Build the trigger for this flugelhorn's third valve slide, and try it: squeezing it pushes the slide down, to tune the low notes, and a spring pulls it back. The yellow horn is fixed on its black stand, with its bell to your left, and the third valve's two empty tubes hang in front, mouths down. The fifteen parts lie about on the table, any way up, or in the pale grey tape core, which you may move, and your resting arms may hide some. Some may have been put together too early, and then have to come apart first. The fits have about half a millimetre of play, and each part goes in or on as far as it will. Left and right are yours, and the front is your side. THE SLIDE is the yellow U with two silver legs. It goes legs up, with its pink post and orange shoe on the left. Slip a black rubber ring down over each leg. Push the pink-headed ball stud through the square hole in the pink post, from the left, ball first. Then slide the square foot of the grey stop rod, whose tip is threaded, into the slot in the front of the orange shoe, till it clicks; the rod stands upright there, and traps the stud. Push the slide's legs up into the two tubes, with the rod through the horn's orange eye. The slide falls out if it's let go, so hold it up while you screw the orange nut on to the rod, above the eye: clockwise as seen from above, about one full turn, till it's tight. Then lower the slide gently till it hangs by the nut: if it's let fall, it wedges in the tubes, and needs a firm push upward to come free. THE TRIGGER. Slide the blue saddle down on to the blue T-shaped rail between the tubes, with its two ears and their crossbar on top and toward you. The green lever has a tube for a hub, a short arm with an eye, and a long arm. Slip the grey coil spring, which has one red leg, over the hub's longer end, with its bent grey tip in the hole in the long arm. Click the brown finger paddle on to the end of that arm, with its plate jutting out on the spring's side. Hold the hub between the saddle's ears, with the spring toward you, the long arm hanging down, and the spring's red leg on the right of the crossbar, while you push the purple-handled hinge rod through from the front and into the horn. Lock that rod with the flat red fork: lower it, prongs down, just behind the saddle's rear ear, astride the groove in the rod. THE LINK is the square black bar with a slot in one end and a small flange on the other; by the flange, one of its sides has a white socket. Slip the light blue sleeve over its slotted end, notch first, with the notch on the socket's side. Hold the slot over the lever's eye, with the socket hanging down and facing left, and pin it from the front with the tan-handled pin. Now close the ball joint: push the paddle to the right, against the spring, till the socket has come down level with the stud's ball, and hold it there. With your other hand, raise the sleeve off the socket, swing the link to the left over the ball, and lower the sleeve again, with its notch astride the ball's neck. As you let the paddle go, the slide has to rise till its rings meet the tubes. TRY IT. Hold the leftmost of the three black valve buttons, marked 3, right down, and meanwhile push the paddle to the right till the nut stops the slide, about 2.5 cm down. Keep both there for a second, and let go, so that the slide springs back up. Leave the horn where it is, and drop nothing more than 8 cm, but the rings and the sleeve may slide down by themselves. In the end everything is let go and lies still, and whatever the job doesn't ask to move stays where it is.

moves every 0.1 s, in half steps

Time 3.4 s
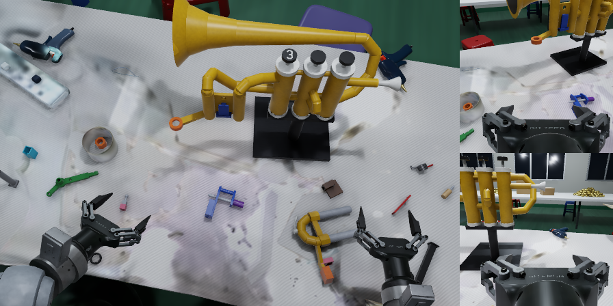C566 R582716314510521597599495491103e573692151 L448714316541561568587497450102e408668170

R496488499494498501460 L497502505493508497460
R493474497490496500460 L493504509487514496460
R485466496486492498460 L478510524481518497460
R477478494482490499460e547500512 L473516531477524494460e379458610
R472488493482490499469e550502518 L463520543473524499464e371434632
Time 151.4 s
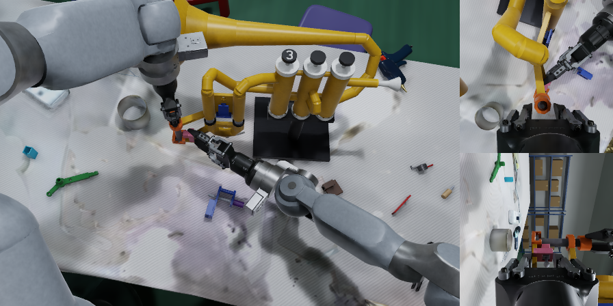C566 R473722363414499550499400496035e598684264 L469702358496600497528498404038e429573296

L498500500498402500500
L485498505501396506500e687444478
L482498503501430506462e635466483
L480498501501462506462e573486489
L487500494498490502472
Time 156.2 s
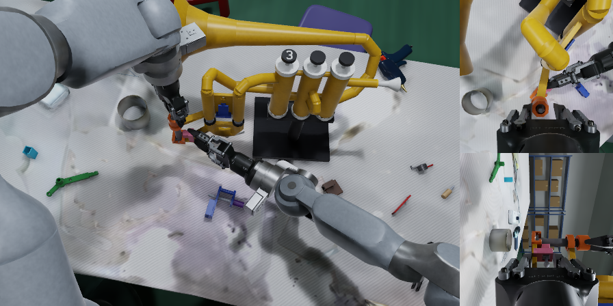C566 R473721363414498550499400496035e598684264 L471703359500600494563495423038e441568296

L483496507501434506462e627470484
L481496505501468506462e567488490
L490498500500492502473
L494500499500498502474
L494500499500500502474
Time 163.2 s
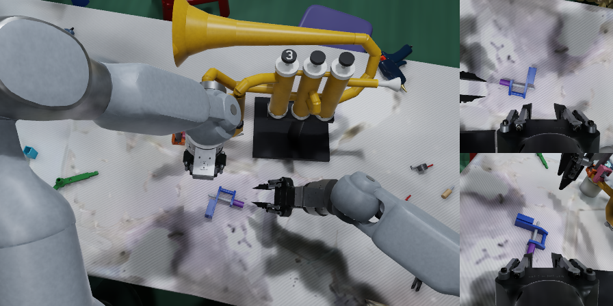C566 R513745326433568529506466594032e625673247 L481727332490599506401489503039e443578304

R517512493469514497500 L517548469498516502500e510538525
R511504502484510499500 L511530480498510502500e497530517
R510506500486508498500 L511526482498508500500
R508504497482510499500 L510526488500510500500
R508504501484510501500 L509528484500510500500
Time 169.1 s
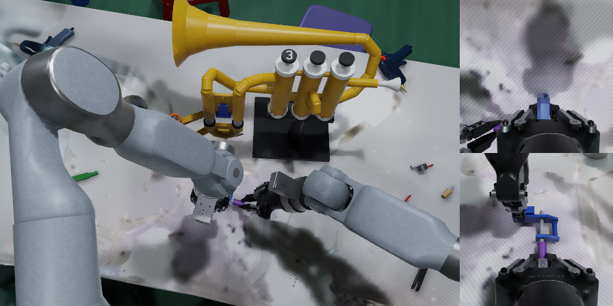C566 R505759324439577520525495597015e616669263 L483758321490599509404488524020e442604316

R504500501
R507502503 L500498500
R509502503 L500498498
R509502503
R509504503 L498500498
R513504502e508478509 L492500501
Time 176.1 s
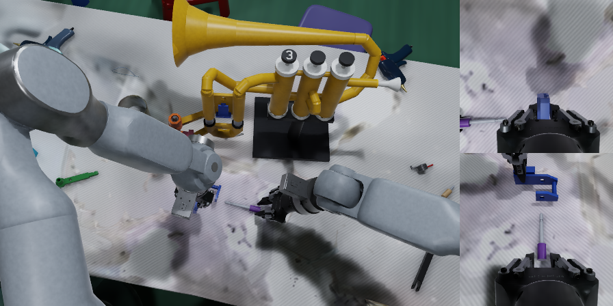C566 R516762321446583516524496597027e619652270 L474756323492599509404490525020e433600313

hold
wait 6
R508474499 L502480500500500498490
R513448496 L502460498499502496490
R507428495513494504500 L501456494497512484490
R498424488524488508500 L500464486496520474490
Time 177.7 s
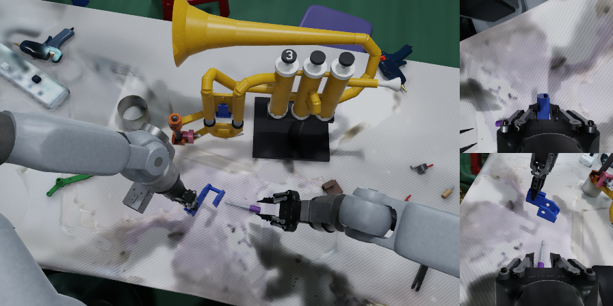C566 R514738316433567531509467594027e633642257 L474743318527596500416524548020e406595298

R475450472531482513500 L493482483496518474490
R472452468528482511500 L495482485494518475490
R472454468528482511500 L493482485494518475490
R469454471529482513500 L492484487496518474490
R471460471527484514500e512514474 L492486487496518474490e483508485
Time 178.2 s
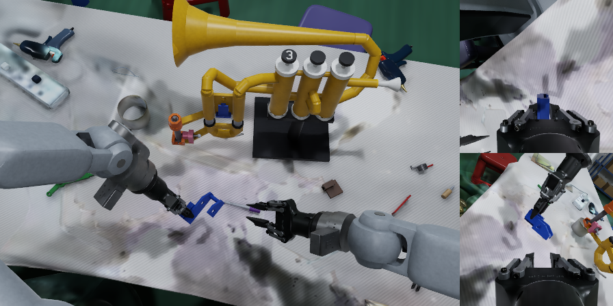C566 R508727311421550536500442581027e637642251 L474738312548587487435545561020e393600289

R467462473529482513500e508518478 L492486489496518474490e491506493
R466462478529484513500 L490488492496518474490
R480478487516490507500 L493496497497508484490
R478488490513490506500 L491498497498508488490
R473488495519488507500 L499490492497514482490
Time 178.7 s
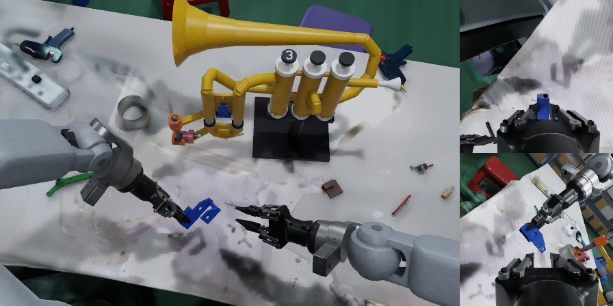C566 R501720308413536535496426567027e637645249 L474735308561575476454559567020e392602288

R470492493517490507500 L495494497497510484490
R475500498509494505500 L496496503500508488490
R480506501 L500496502500508490490
R483506505 L501498504501506492490
R485504505 L500498502499504494490
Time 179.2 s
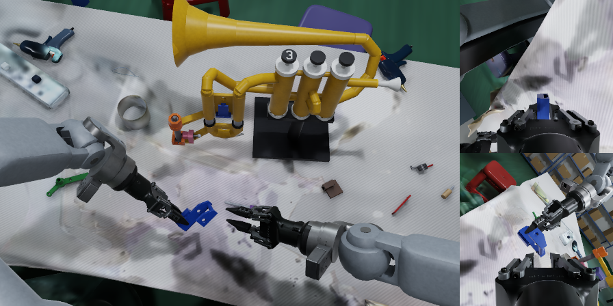C566 R496721308411532533496422563027e635648251 L473734307566569471464563568020e392605289

R487502506 L500498502499504494490
R487502506 L500498502501506492490
R487502506 L500498502501506492490
R490500504
R494498501 L501500506
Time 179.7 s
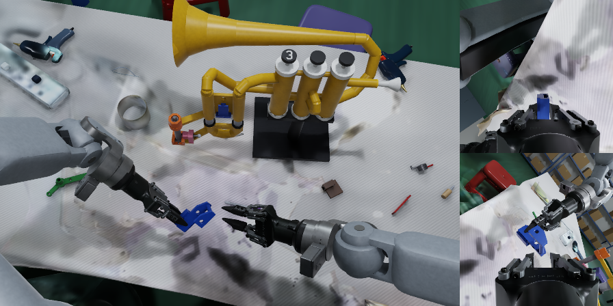C566 R494722309411532533496422563027e633649254 L473734306569565468470566569020e392607291

R496498501 L503500504
R496498501
R496496501
R496496501
Re501508496
Re501508496
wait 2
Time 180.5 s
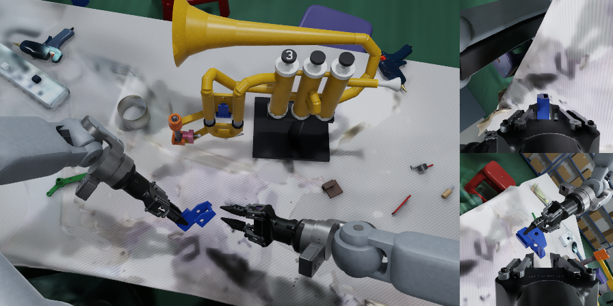C566 R493721309411531533496422563027e633650254 L474734306569565468471566569020e393607291

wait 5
R485508505
R471512511
R466510512
R473508511
R479508508
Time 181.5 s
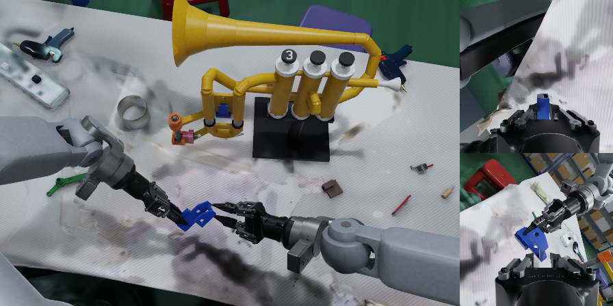C566 R488724312411532533496422563027e629653258 L474734306569565468471566569020e393607291

R483506507
R485504507
R485504507
R483504505498500502500
R485504505
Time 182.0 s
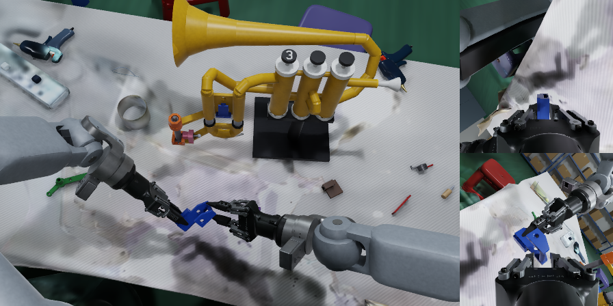C566 R485725313411532533496423563027e627655260 L474734306569565468471566569020e393607291

R490502504500500500472
R494500501500500500472
R496498501500500500483
R496498499500498500491
R496498499500498500491
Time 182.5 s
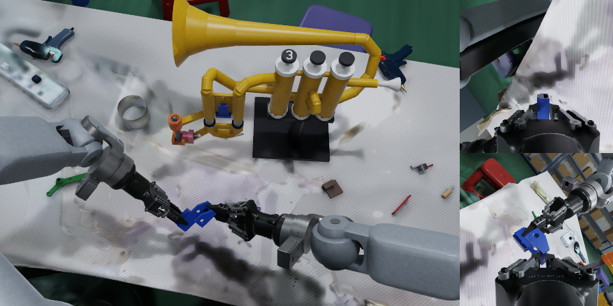C566 R484726313411532533496423563010e626655261 L473734306569565468471566569020e393607291

R496498499500500502491
R496498499
hold
hold
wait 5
L502500500500500500514
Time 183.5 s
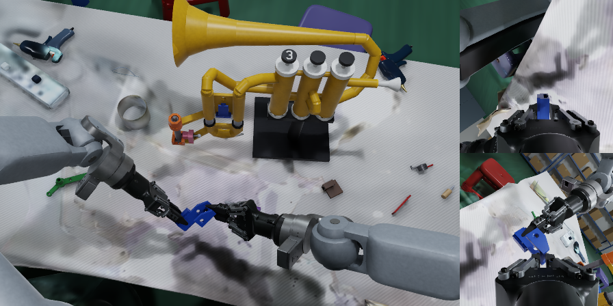C566 R484726314411531534496423563010e626655261 L473734307569565468471566569021e393607291

L502500500500500500510
L502500500500500500508
R504502501
R504502501
R504502501
R504502501
hold
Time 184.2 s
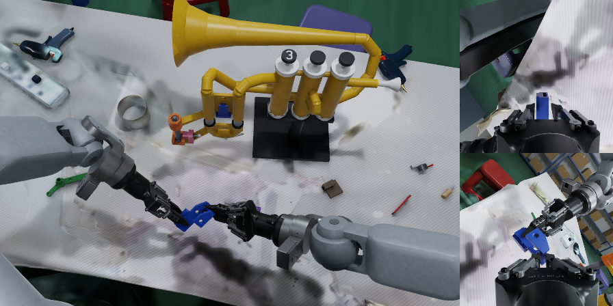C566 R484725313411531533497423563010e626655261 L474734307569565468471566570029e393607291

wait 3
R501492506505500491491 L481482509
R504484511511500484491 L465466518
R503464518517498483491 L444470530502500510500
R502458522519498480491 L434480530501500518500
R499458520517498481491 L438484531503502518500
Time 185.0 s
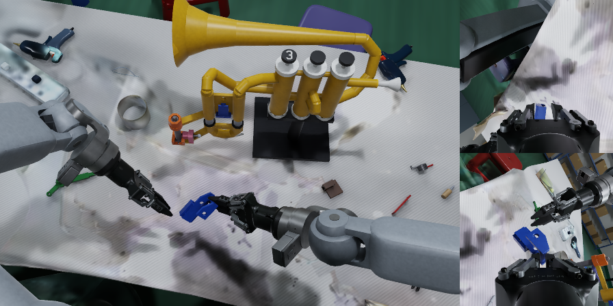C566 R487720318417540538485417554010e626648264 L463728312564570467466563570029e391602287

R500452522517498483491 L438502529503504520500
R502450526519498480491 L434518528504504524500
R502452524517498483491 L437520525504504524500
R500450524517498483491e493466516 L439522525506504523500
R503452528519498478491e491464518 L436526527506504525500
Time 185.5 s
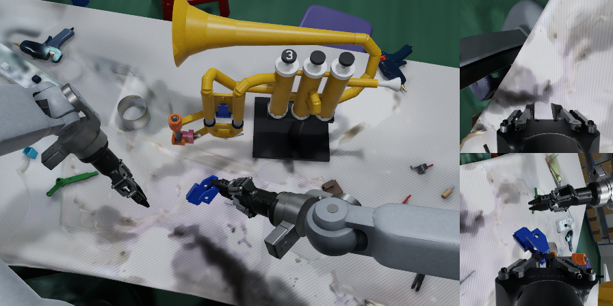C566 R489710325425548544469414541010e625638268 L447732318547582468458552574029e395597289

R501450526517498483491 L439524525504504524500
R501448528517498483491 L440524527506506523500
R505450532519498478491 L434528528506506525500
R501450528519498482491 L441524524506506521500
R503450528519498482491 L440522527508508523500
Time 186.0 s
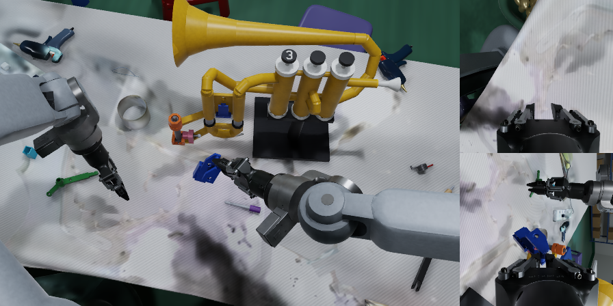C566 R492698333433553552454415528010e621627273 L432738325527592471453539579029e401595294

R505450532519500478491 L434524530508508525500
R503454530517500481491 L446520526506506521500
R501452530517498481491e480460514 L444520528508506521500
R506450535519498478491e478456512 L437522533510510525500
R504452534517500483491 L448516525508508521500
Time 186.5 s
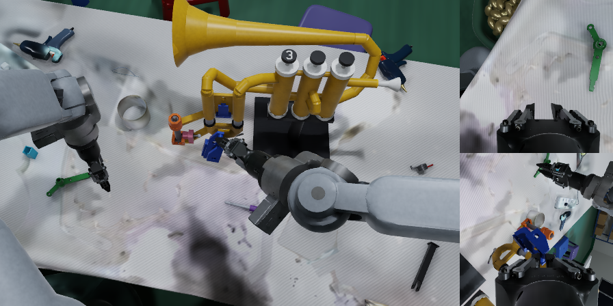C566 R494686341443556560439422515010e616615276 L418743333507597478453523585029e407595298

R506454535519500480491 L448514527508508521500
R507452541520500476491 L439516535510510525500
R506460535517500483491 L452512529507508519500e534498520
R504470536516500485491e483484507 L461508523507508517500e534496519
R507480537513500483491e483492509 L460506527509510517500
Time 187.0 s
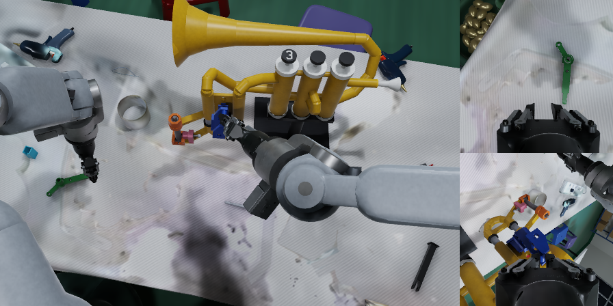C566 R496676350452555568427432504010e610605278 L407746341488598486457508590029e414594302

R500478535510500486491 L465506520507508515500
R501482528508500488491 L472506515504506513500
R500488524507500495491 L478502516504506513500
R502498522e503518504 L480498516506506511500
R501500518e507526505 L486498513506506509500e526492510
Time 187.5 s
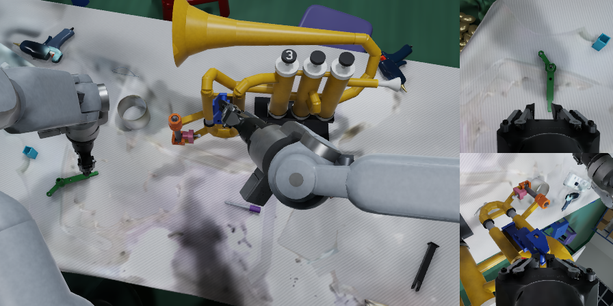C566 R496673356455554571423436499010e608604279 L401746346478597492462499592029e417595304

R503500516 L489498506503504508500e530492511
R503498516 L489498508503504506500
R503498516 L487500506503504506500
R501496516 L487500506503504508500
R500496512e505522503 L490498504501504506500
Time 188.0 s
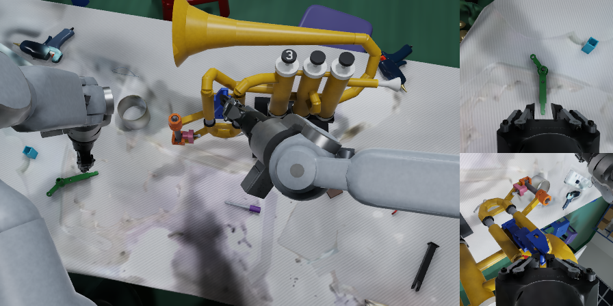C566 R497673359455554571423436500010e608606280 L399746349472596496466493594029e422594306

R499498508e505520503 L494500501e519496507
L496500499e515496505
R503498504 L492498499
L494498499
L496498501
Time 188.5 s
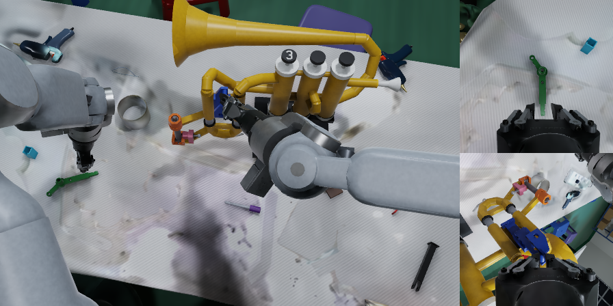C566 R497673360455554571423436500010e609609280 L399746349471596496466493594029e424593307

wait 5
R501502504500502498491
R502506510502504498491
R499506506
R498508500e501520504
R498508498e505526503
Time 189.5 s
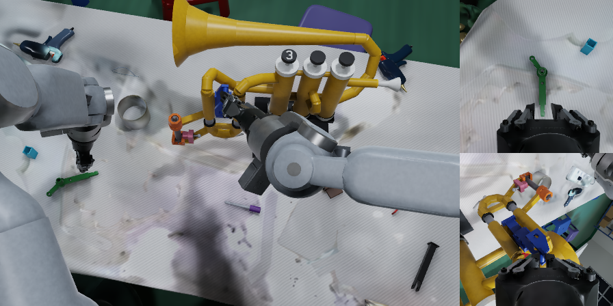C566 R497673361457554572422437501010e608610281 L398746349471596496466493594029e424593307

R500508498
R500504500
R500504500
R500504500
R500504500e504526501
R500506500e506530501
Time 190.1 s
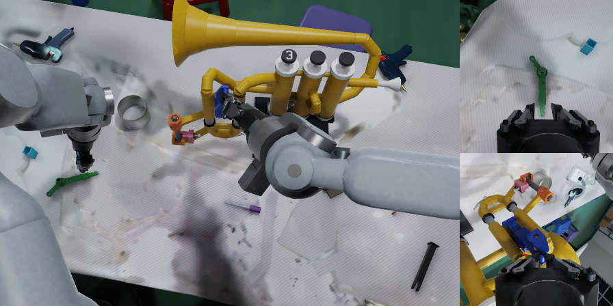C566 R497674361457554572422437501010e608614281 L398746349471596496466493594029e424593307

R500508498
R500508500
R500512500
R500514500
R500516498e504534501
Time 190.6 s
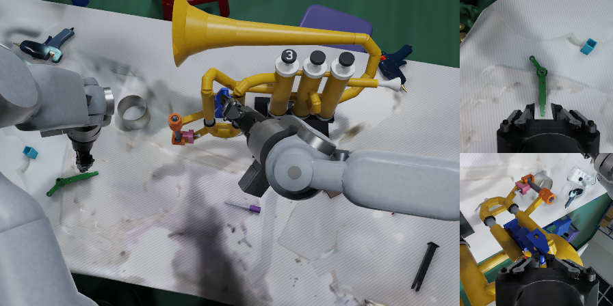C566 R497676361457554572422437501010e609616282 L398746349471596496466493594029e424593307

R500518500e504540501
R500518498
R500514500
R500516500
R500516500
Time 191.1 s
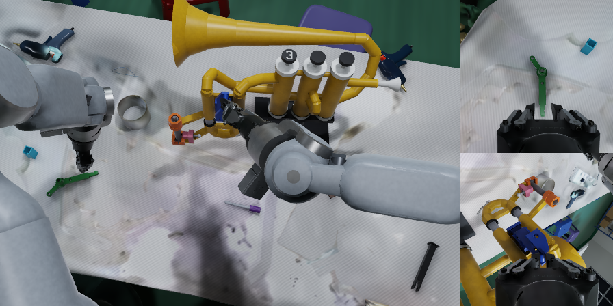C566 R497680361457554572423437501010e609621282 L398746349471596496466493594029e424593307

R500516498e502534500
R500516498e504540499
R500516498
R500514500
R500516500
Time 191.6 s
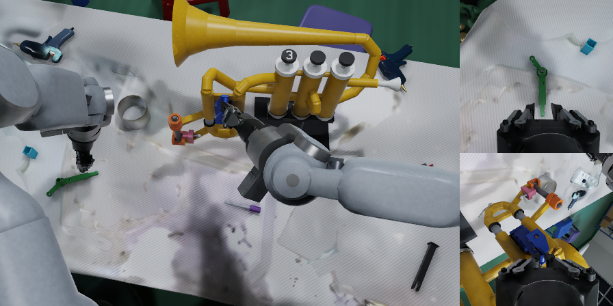C566 R497683361457554572423437501010e609627282 L398746349471596496466493594029e424593307

R500516498e502530498
R500510498e502526498
R500506500
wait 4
R500500500
hold
hold
hold
R500500500500500500514
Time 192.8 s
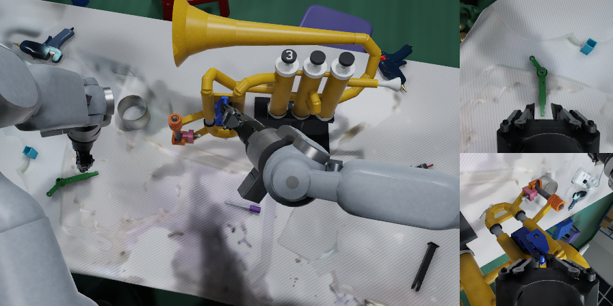C566 R497684361457554572423437501010e610630282 L398746349471596496466493594029e424593307

R500500500500500500510
R500498500500500500507
hold
Re502510498
Re502510498
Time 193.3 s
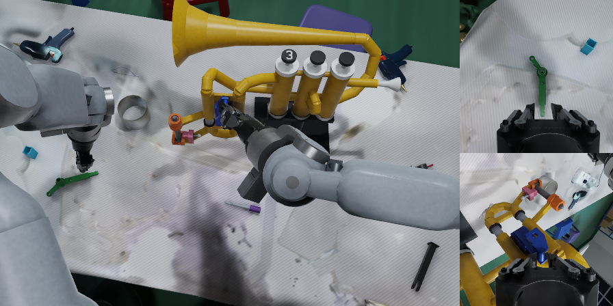C566 R497684361457554572422437501019e610631282 L398746349471596496466493594029e424594307

hold
hold
hold
L490526500498498500500
L482548499496498499500
L481552495495498497500
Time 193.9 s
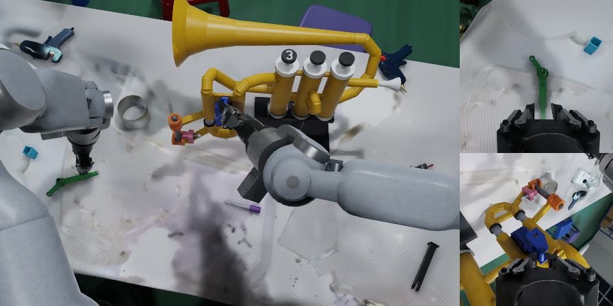C566 R497684361457554572423437501019e610631282 L396751348471596494466496594029e424598309

L488528500
L494522501
L496526501
L493528495
L494522499498498498500
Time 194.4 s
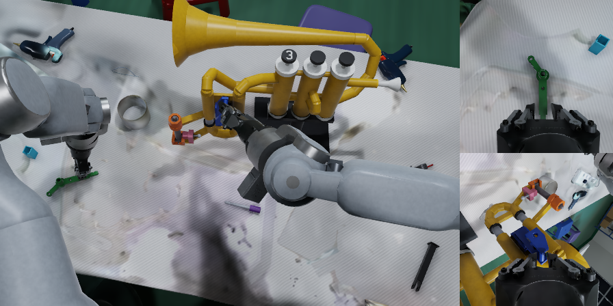C566 R497684361457554572423437501019e610631282 L393758348472596493465497594029e423604310

L498518500
L496514503
L500514498
L498514498
L498514498
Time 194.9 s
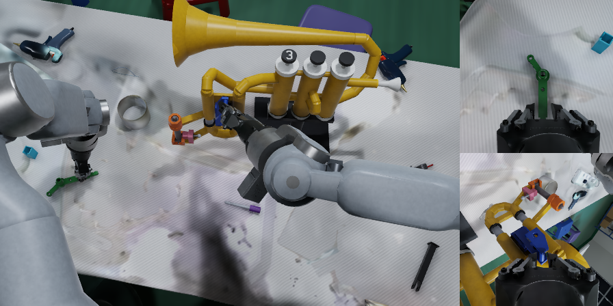C566 R497684361457554572423437501019e610631282 L392761348472596492465497594029e423607311

L498512500
L502508500502500500471
L502504500502500500471
L503502495500500498482
L503502495500498498486
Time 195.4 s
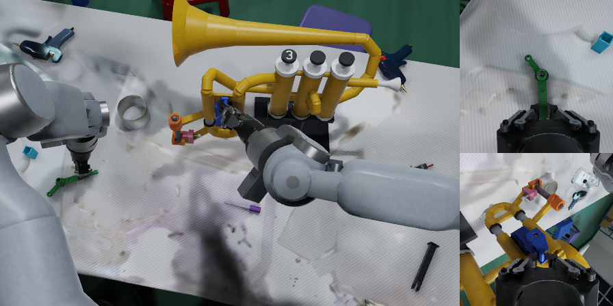C566 R497684361457554572423437501019e610631282 L392762348472596493465496594016e423608311

L504502497500498498486
L502502498500500500486e507502503
Le509502503
hold
hold
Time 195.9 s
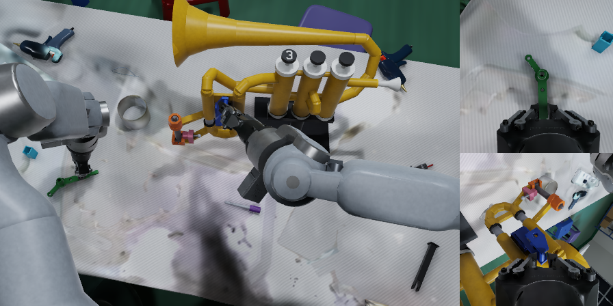C566 R497684361457554572423437501019e610631282 L392762348472596493465496594016e423608312

hold
R511486480
R523472457
R544480460501496494523
R558498470500492488523e552494459
R563510479498494486516e550500459
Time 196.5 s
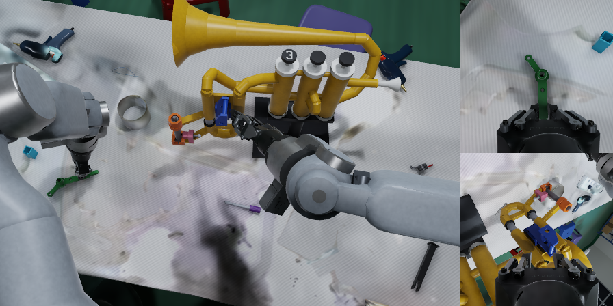C566 R505682354457556571419441499037e618629276 L392762348472596493465496594016e423608312

R560518485496496489505
R563524491498494488500
R568528496498494488500
R546518496499498492500
R544518498499498494500
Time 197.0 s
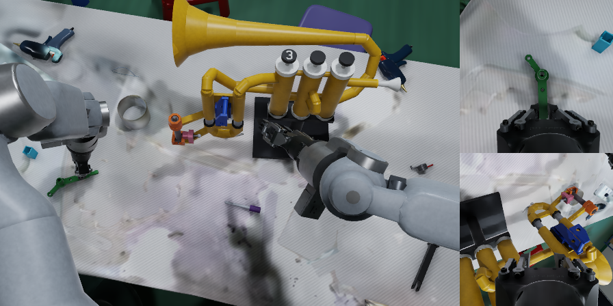C566 R520687352460562568414449497042e628628266 L392762348472596493465496594016e423608312

R554526495498494490500
R573532499498496488500
R547518500499498494500e523506468
R547520500499498494500e521510468
R555528499498494490500
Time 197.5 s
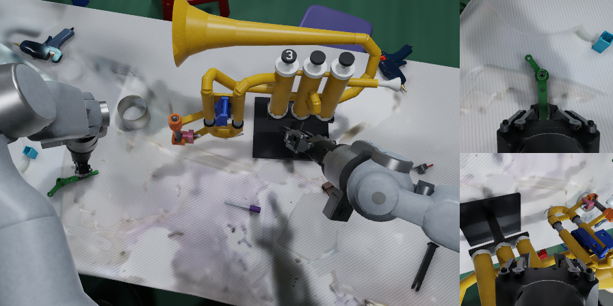C566 R534693351462566565410456492042e635628256 L392762348472596493465496594016e423608312

R571534500498496488500
R549522502499498494500
R547520500499498494500
R557528500498496490500
R571534502498498488500
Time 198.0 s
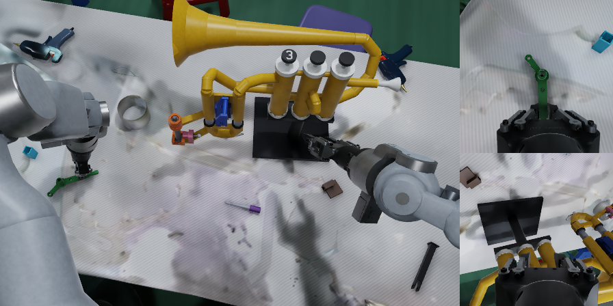C566 R546699351464569563408463489042e640628248 L392762348472596493465496594016e423608312

R547522502499498494500
R547520502499498494500e511510472
R559526502498496490500e515512467
R571534502496498490500
R547522502499500494500
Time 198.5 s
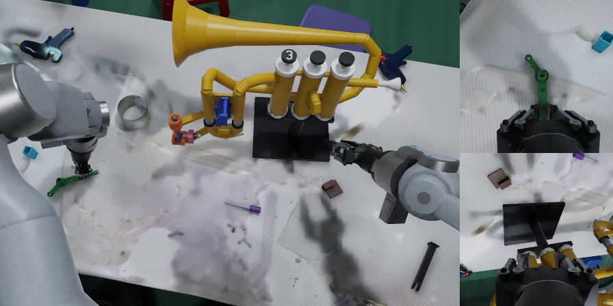C566 R561706351468573561405471486042e643629240 L392762348472596493465496594016e423608312

R547524500499498494500
R555530499499494492500
R575536501496498489500
R549524502497500492500
R547520502499498494500
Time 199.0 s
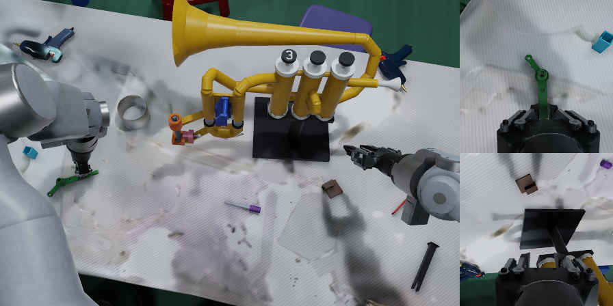C566 R573712351471576558404477483042e645629235 L392762348472596493465496594016e423608312

R557528500499494492500
R575536501498498488500
R549522502499500492500e504510485
R545522500499498494500e504512485
R555528501499496492500
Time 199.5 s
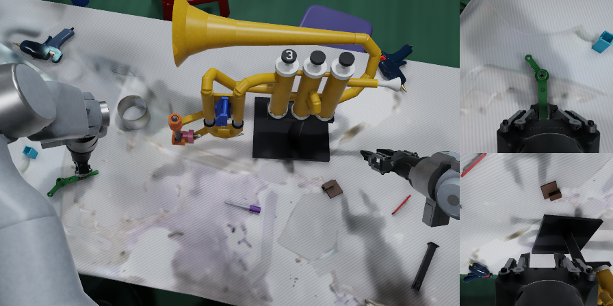C566 R586718351475578557404484479042e646630231 L392762348472596493465496594016e423608312

R573536501496496490500
R549524500497498494500
R551524501499500492500
R557530500498496490500
R571538498498496488500
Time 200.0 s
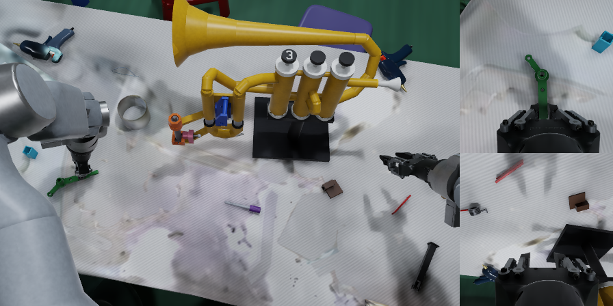C566 R600725351479581555404492475042e647630229 L392762348472596493465496594016e423608312

R551526499499498492500
R546526498497498494500
R557528500498496490500
R573536499498496488500
R546524498497498494500
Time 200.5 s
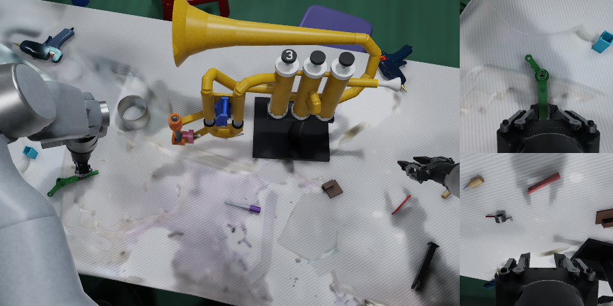C566 R613731351483583553404499471042e647630228 L392762348472596493465496594016e423608312

R549524500497498492500
R557530502498494490500
R563534501498496488500
R545524500499498492500
R533518502499496492500
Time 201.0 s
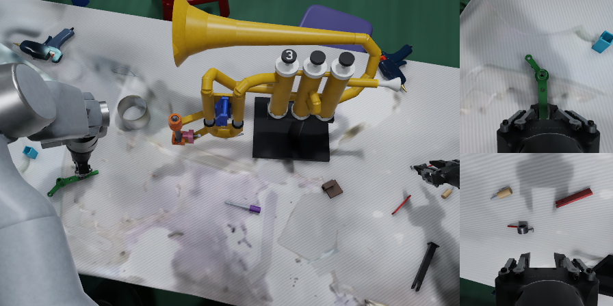C566 R626737351488585551406506468042e646631229 L392762348472596493465496594016e423608312

R531518503499496492500
R529518501499496494500
R522514500499498494500
R518512501499498494500
R513510502
